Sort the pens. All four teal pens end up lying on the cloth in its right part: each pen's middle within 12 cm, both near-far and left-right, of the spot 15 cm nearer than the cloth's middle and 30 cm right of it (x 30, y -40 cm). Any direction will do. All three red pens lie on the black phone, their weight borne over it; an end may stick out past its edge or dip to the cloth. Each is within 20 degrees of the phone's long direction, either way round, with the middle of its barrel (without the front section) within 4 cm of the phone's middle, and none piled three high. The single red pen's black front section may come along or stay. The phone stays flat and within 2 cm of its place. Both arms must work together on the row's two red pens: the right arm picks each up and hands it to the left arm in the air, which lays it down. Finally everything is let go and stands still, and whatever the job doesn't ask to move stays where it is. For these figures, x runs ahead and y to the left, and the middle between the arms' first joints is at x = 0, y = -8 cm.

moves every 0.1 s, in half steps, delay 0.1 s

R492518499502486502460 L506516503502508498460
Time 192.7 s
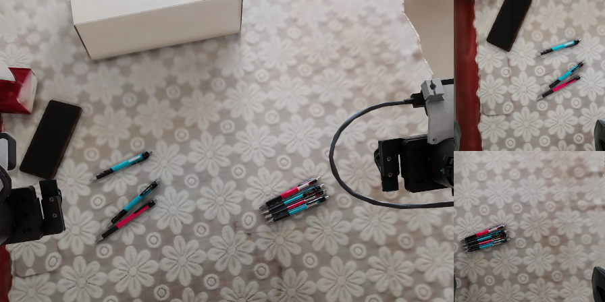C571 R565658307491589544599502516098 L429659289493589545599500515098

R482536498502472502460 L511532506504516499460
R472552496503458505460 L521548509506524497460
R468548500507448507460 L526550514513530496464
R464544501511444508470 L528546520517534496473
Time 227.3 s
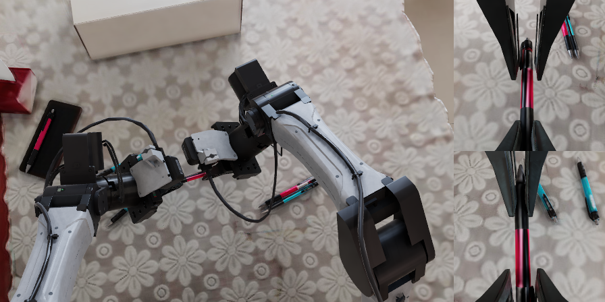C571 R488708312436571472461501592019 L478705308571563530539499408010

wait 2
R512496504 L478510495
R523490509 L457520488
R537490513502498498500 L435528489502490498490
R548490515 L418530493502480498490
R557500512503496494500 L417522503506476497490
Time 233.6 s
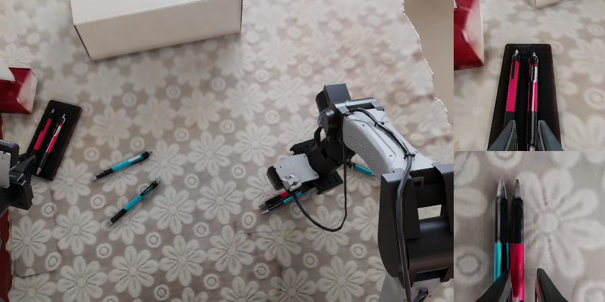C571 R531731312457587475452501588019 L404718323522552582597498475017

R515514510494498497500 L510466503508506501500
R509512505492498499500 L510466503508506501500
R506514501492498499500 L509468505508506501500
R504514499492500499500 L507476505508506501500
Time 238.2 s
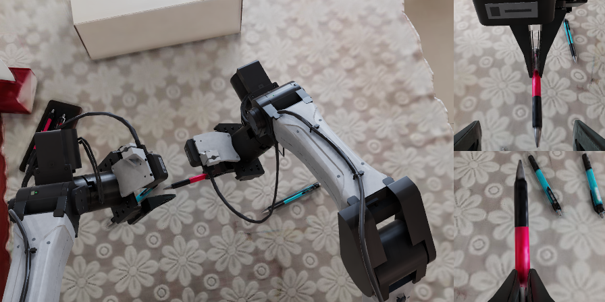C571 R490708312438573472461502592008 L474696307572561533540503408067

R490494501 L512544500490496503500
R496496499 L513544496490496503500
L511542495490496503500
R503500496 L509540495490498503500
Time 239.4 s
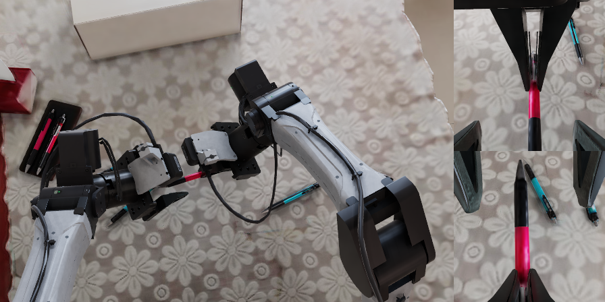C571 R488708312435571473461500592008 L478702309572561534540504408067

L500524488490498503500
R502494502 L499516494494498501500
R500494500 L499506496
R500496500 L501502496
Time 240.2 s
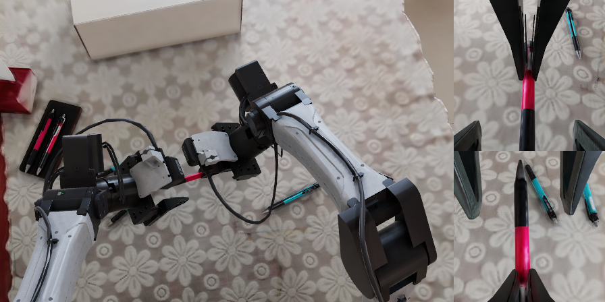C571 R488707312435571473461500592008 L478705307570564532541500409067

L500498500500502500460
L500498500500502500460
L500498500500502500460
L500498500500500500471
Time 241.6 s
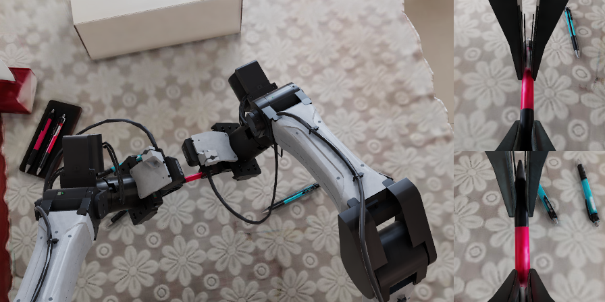C571 R488707312435571473461500592008 L478705307571564531541499409010

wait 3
R500502500500500500525
R500502500500500500524
R500502500500500500518
hold
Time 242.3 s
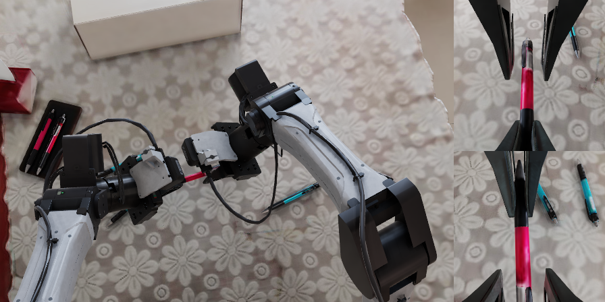C571 R488707312435571473461500592031 L478705307571564531541499409010

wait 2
R513498506 L480508495
R525492509 L461518489
R543490512500498498500 L439526490502492498491
R557492512501498496500 L427530488503482494491
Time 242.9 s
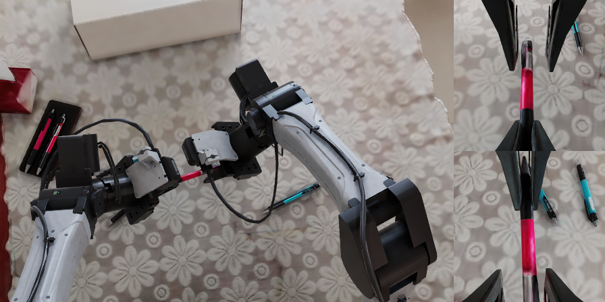C571 R489706312435571473461499592031 L474706308569564533542501409010

R566502507501498492500 L429530490503476492491
R567510499501496490500 L432524499505474491491
R564516493502494488500 L431512515509472491491
R566518487502494488500 L430506523512470489491
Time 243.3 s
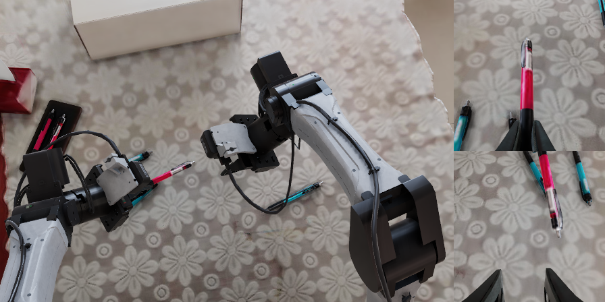C571 R497706316437573475461498592031 L461711308564564543555501416010

R567524481500494488500 L430508523510470489491
R570526475500494488500 L430512523508468489490
R568524475502494488500 L430514525506468487490
R566522477504494488500 L430512525506466487490
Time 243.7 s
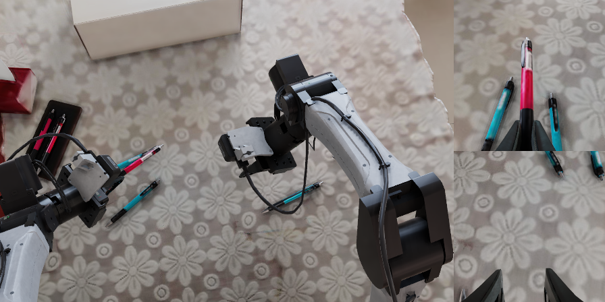C571 R506711315441576474460500592031 L448712312556560556569504427010

R564522476504494488500 L428512525508466487490
R563524478504494488500 L428512525508466489490
R563526478504494488500 L426512526508466489490
R563526480505494491500 L426512528507466491490
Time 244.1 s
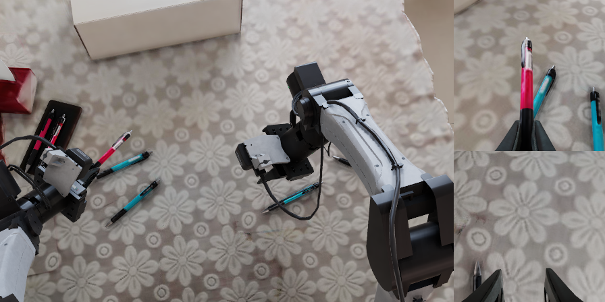C571 R514715313445580475459501591031 L436714317547556568581502441010

R563526482505492491500 L422512528509464491490
R563526482507492491500 L420512527509464493490
R561526482508492489500 L418518527509462495490
R559526480506494489500 L420524525509462495490
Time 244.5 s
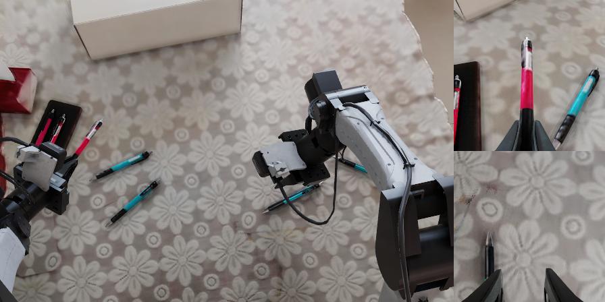C571 R523719312449582476458501591031 L424716321538553576590500456010

R545516484505494493500 L441518520506470497490
R540514485503494492500 L452524514506478499490
R538514485503494492500 L462526509506484501490
R537514483501496494500 L465532507504488501490
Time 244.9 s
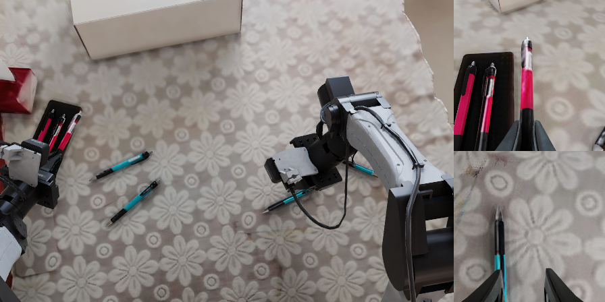C571 R528722312452585477456500590031 L416720325529550582595499468010

R535512481501496494500 L469530504504490501490
R529508482501496496500 L475522503504492503490
R525506481 L479514503505494505490
R523504483501496496500 L481512504505496505490
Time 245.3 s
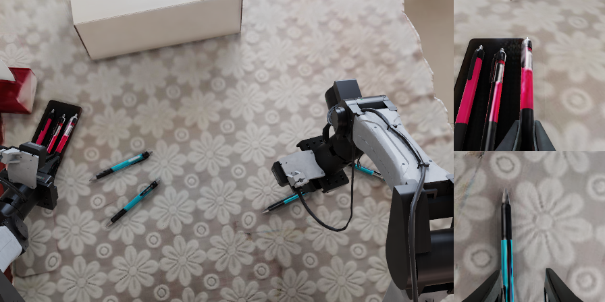C571 R532725311454586478456500590031 L414726325527550582596497471010

R521504483 L484514502505496505490
R521502483 L484516500504496503490
R521504481 L484514502504496503490
R521502481 L486510500504496503490
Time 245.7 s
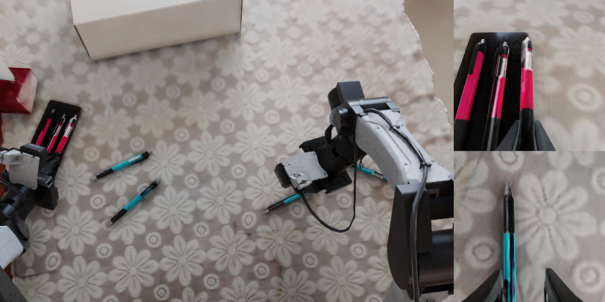C571 R534725311455587478455499589031 L413729325526550582596497471010

R517502482 L488504500505498505490
R513500482 L488500500
R511498481 L490500499
R511498481 L490500499
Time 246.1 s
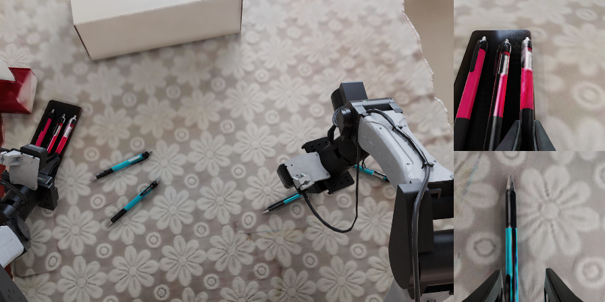C571 R535726311455587478455499589031 L412729326526550583596498472010

R511498481 L490500499
R508498485 L492502499
R506498489 L496502497
R503500490
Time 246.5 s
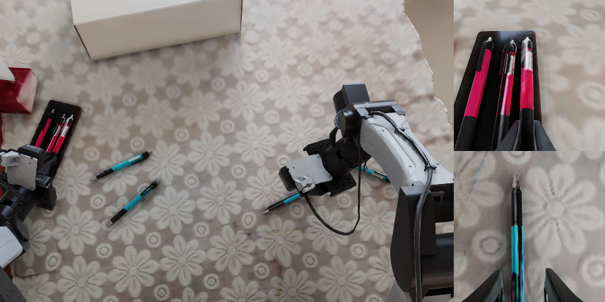C571 R536726310456587479454499589031 L411729326524549584596499472010

R501500490 L503502496
R501500494 L503504496
L503504496
L503504496
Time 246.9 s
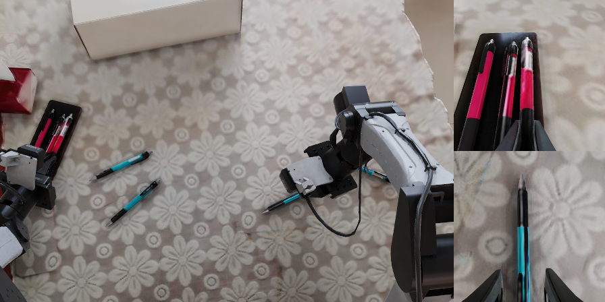C571 R536726309456587477454500589031 L411729326524548584596500472010

L503504496
hold
hold
hold
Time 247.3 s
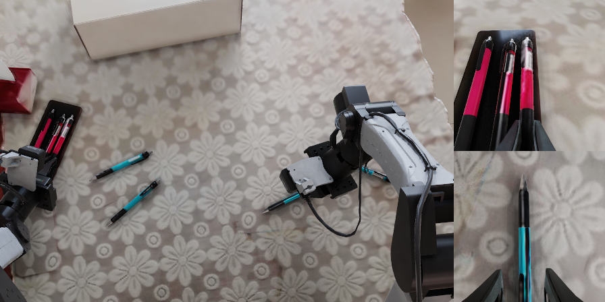C571 R536726309456587477454500589031 L411730326524549584596500472010

hold
L500500500498500500514
L500500500498500500507
L500500500498500500505
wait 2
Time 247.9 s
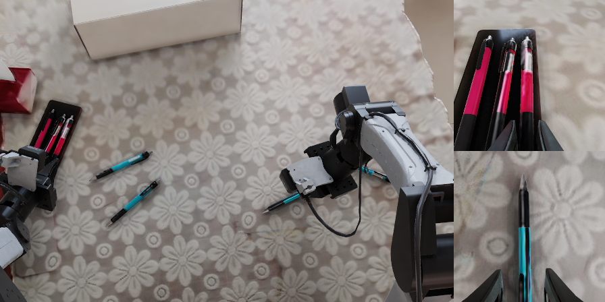C571 R536726309456587477454500589031 L411730325524549584596500473017

hold
L500496502
L500466502
L499436504
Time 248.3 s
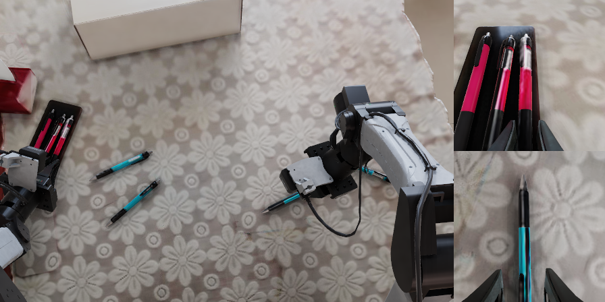C571 R536726309456587477454500589031 L411730325524550583596499473017

L505420497500502502500
L507410493501506504500
L531434478493514507500
L553462463485522508500
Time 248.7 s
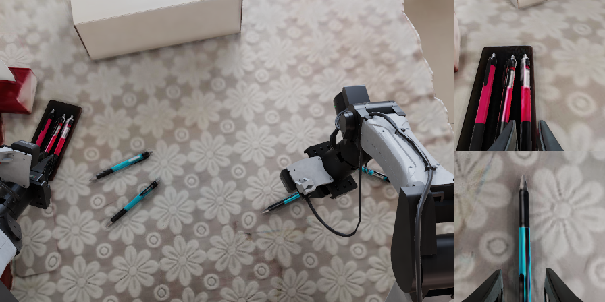C571 R536726309456587477454500589031 L412720324524550583596500472017

L571486453479526509500
L579498450478530511500
L584506449478530513500
L582512445476530513500
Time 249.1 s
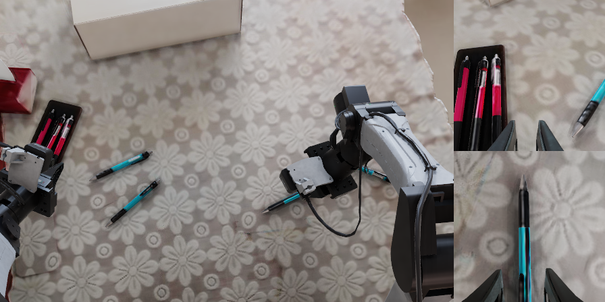C571 R536726309456587477454500589031 L420716319531558575592503461017

L582518443474530513500
L583518441474530511500
L581522438474530511500
L579524438474528511500
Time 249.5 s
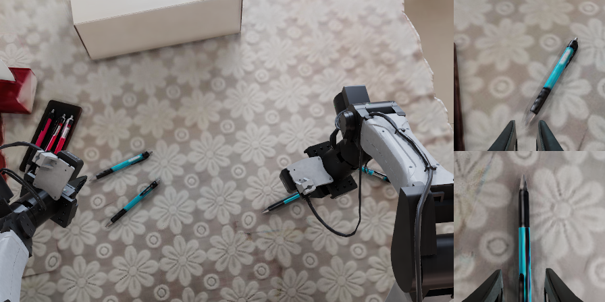C571 R536726309456587477454500589031 L431717313537568563584504446017

L555520451481520507500
L548520456483518508500
L542520461485516508500
L541518463487516508500
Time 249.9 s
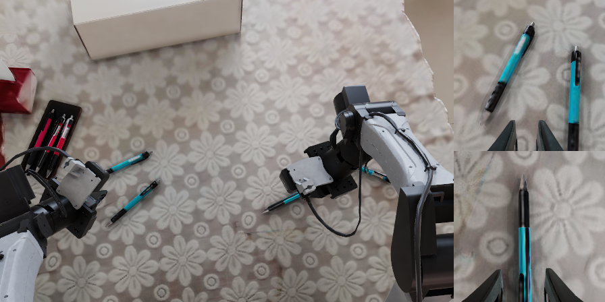C571 R536726309456587477454500589031 L440720307540575552578502437017

L539514469489514507500
L530512472489510505500
L523512477492508503500
L523512477492508503500
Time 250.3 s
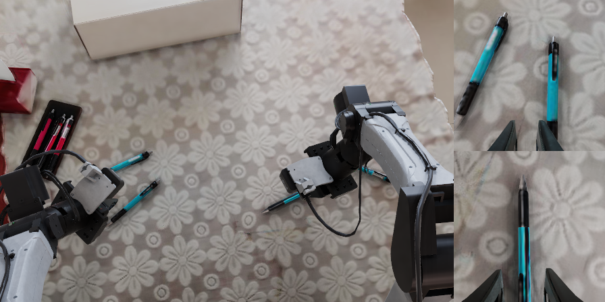C571 R536726309456587477454500589031 L444722304541579545573502432017

L523512479494508501500
L523514479494508501500
L523514479492508501500
L519512480494506501500
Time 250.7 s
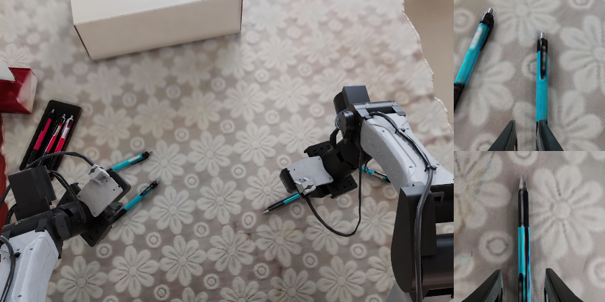C571 R536726309456587477454500589031 L447724302541581542571501429017

L516508484494504499500
L512506485
L510504487
L512504487
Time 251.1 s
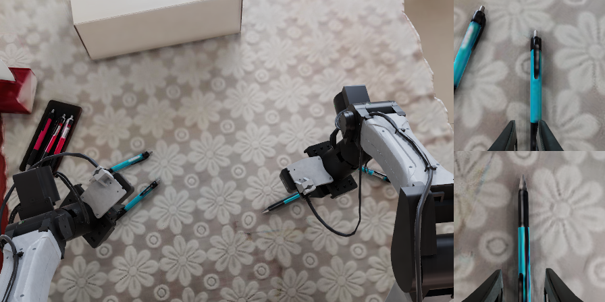C571 R536726309456587477454500589031 L447725301540582541570501428017

L512504487
L510504489
L505502493
hold
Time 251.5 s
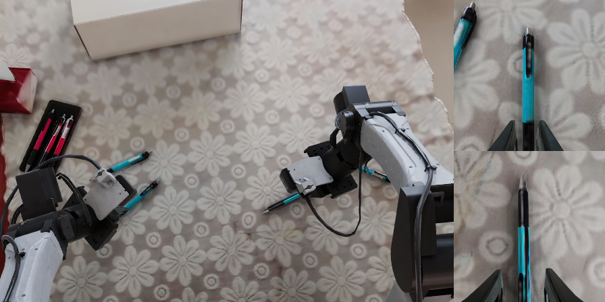C571 R536726309456587477454500589031 L449725300541582539569499428017

hold
hold
hold
hold
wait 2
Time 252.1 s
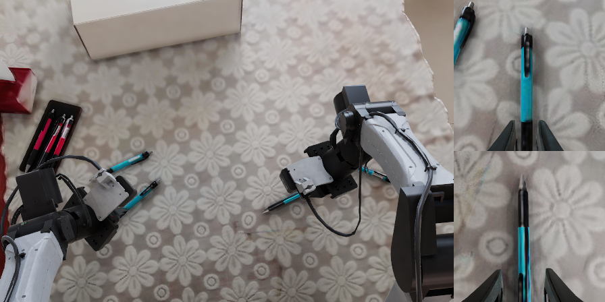C571 R536726309456587477454500589031 L449725300541582539569499428017

hold
R491510495 L509508509500500500515
R483518492 L516516514500500500515
R479524489 L519522521500500500509
R482524485 L510522517
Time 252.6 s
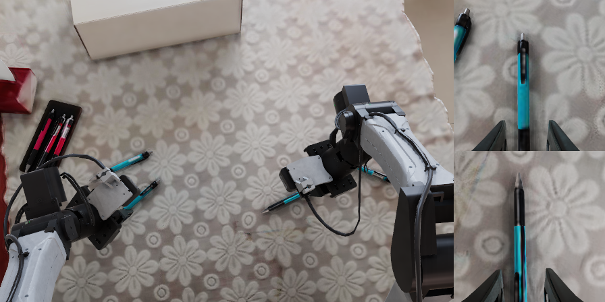C571 R536726310456587478454499589031 L451725301542582539568500427031

R484524484 L502528514
R488524486 L498528512
R488528484 L499530510
R488528484 L499532510
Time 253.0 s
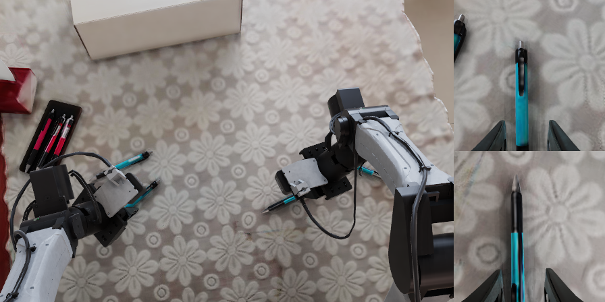C571 R534728309456587479454498589031 L453728302543582539568500426031

R488530482 L498530512
R488532482 L498530512
R490528483494500499500 L497524510
R490524483492500499500 L495518507
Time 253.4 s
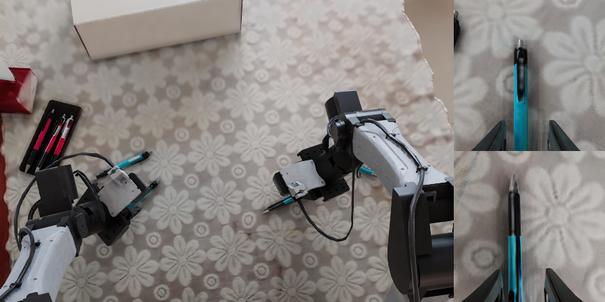C571 R533730309456588481455497589031 L453730303543582539568499427031

R492522483492500499500 L495514505
R494522481492500499500 L495514505
R496522481492500499500 L495514503
R495522479490500499500 L495514503
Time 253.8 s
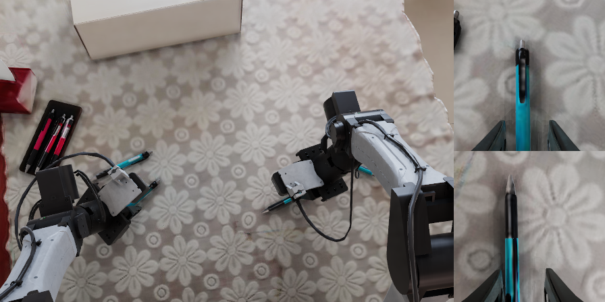C571 R533730309456588481455497589031 L453731303542582539568500427031

R496518483492498499500 L498512502
R497512490 L498508502
R499504496 L498504502
hold
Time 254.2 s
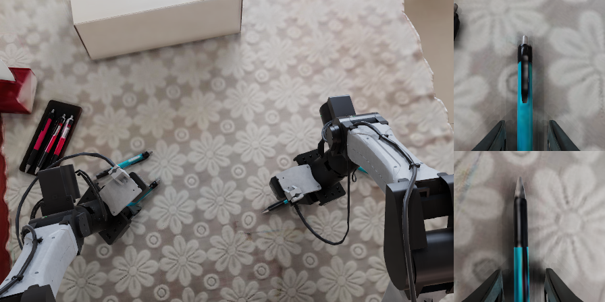C571 R532733307457587478454500589031 L453732304541582539569499427031

hold
hold
hold
R500500498500500500469 L500500500500500500468
R500500498500500500469 L500500500500500500468
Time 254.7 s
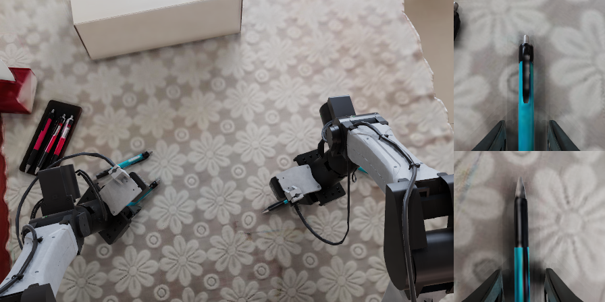C571 R532733307457587478454500589022 L453732304541582539569500428022

R500500500500500500488 L500500500500500500487
R500500500500500500493 L500500498500500500491
R500500500500500500493 L500500500500500500491
R500500500500500500493 L500500500500500500491
R504490501 L508476499
R506480503 L518454498
R509468505 L537434497500504500491
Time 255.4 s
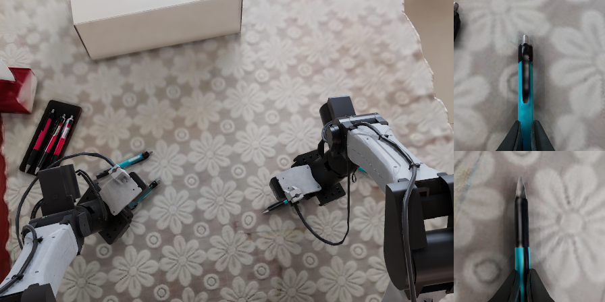C571 R532733307457587477454500589008 L453732303541583538569499428009

R515456508 L550418501504508501491
R520446517502508500493 L562422502504510501491
R526440520504514501493 L571436500502510500491
R532440520504520501493 L577458496500508500491
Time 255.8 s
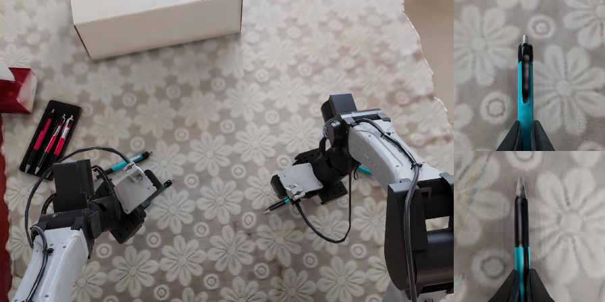C571 R533730307457587476455502589008 L462724302543582536564500424009

R533440523506524501493 L579468497500506500491
R535446527506526501493 L578472503504506499491
R536450529504528501493 L580474505506506499491
R538456531504528501493 L579472511508504499491
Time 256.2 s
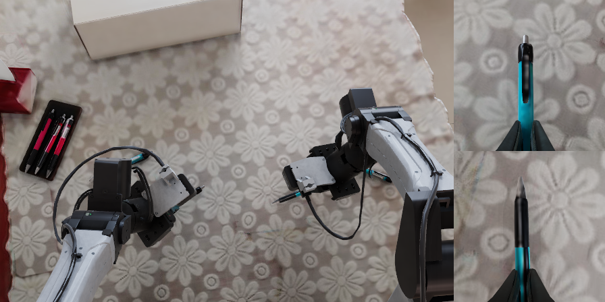C571 R538725309455587481465502593008 L476722299546584530558497419009

R540458532504530501493 L581472513510504499491
R540462530506528503493 L582472517510504499491
R540462532506528503493 L584472520510504497491
R540464534508528503493 L586474524510504497491
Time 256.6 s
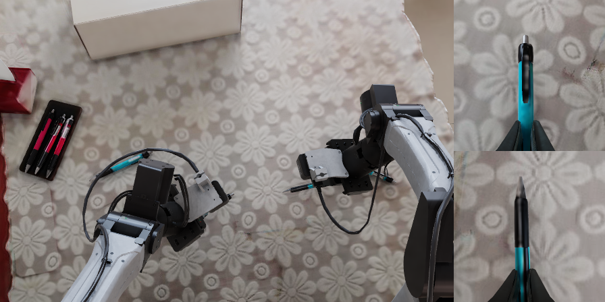C571 R544724312453587486478504597008 L490722297547584526553497415009

R540466536508528501493 L586478522510504497491
R540470536508528501493 L586480522508506497491
R541470540510528501493 L588478520508506497491
R542470544512528502493 L590476522509506495491
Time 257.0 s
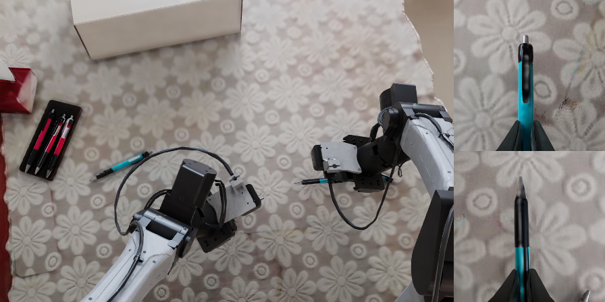C571 R550723314452587491490505599008 L504722296549584523547497412009

R544472546512530500493 L592476521511506495491
R544472546512530500493 L592478519511506495491
R544474546512528500493 L594478519509506495491
R544476546512528500493 L595478517509506495491
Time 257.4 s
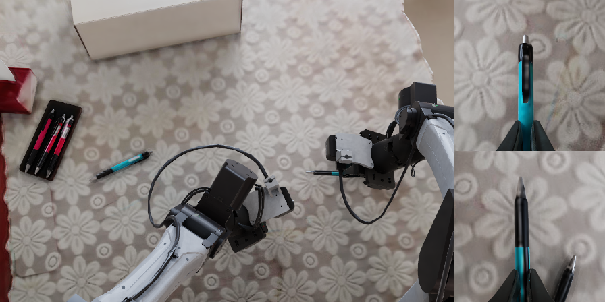C571 R556723318452588497504505600008 L518722295550584520541497409009

R546478547512528500493 L595476517509506495491
R546482545510528501493 L595478515509506495491
R546486545510530501493 L595478515507508495491
R546492545510530501493 L593480513507508495491
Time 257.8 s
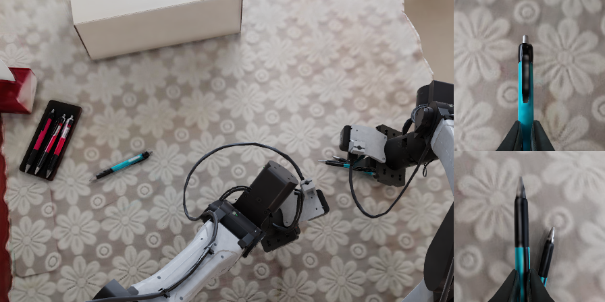C571 R563722321453588505517504599008 L532722295552584518536498407009

R546498545508530501493 L592482508505508497491
R545506542508528501493 L590484504504508499491
R543510540506528501493 L591488502504508499491
R537516539508524499493 L589494502502508498491
